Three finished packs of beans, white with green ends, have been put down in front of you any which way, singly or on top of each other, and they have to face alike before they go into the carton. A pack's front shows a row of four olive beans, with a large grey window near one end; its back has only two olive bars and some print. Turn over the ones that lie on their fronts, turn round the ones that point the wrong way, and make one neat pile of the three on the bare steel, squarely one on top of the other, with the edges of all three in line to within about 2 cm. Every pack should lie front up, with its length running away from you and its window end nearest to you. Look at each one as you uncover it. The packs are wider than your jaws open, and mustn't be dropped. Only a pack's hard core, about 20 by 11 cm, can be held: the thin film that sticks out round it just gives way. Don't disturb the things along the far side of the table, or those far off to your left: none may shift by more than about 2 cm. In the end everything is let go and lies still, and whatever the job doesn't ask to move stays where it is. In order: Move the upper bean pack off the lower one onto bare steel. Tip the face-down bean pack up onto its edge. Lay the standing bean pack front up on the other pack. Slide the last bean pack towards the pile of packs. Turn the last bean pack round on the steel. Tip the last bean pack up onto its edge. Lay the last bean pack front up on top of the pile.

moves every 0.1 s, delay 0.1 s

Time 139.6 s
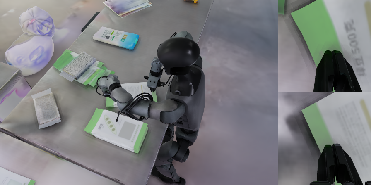C554 R520736414491590458403502526000e555674460 L464732411509597524596498473000e487679366

R499499496499499503500 L507498506501505497500
R502499496 L504498505501504499500
R503480496499499501500 L502478504
R505460496 L500458503
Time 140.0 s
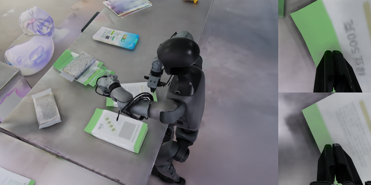C554 R519734414488590459403499526000e556672460 L464730412511596524595497470000e487677367

R506468495 L501465502
R509488494498499497500 L499485499e499496498
R506500495498499497500 L501497499e500503499
R504501497 L498496500
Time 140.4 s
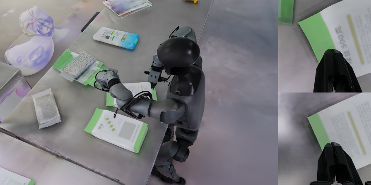C554 R519725414487590458403498526000e557667460 L465723413513596524595495468000e487674366

R504502498 L499496500
R503502498 L498497500
R503502498 L499497500
R502501499 L498498500
